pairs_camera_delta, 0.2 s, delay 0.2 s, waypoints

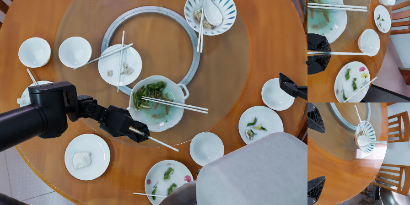R 431 -113 825, -32 -62 72, 92 -39 8, 92. L -24 110 869, 66 41 63, -42 90 -14, 4. Camera 1002, 0 -20 -98

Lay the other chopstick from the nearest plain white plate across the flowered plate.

L: position x=+93 y=+73 z=+4 rotation rx=-14.5 ry=-7.5 rz=-9.8 grip=-4
